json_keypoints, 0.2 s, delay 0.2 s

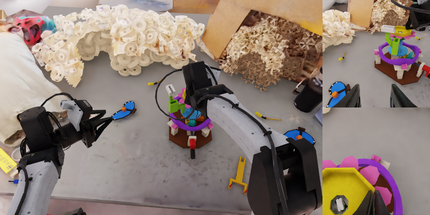R 455 -94 181, 71 -16 -69, -22 -97 0, 3. L 295 207 224, 76 -63 -18, -64 -77 0, 33. Camera -66 -12 752, 62 8 -78, 13 -99 0
{"right": {"points": [369.8, -74.4, 263.8, 457.2, -82.3, 181.2, 452.0, -104.7, 181.1]}, "left": {"points": [204.4, 282.4, 245.2, 277.9, 186.2, 224.0, 312.2, 227.1, 224.2]}}

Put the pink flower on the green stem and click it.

{"right": {"points": [373.2, -85.4, 262.8, 459.9, -84.0, 179.3, 458.0, -103.9, 179.4]}, "left": {"points": [204.4, 282.3, 245.1, 277.6, 185.7, 224.0, 312.4, 227.2, 224.1]}}
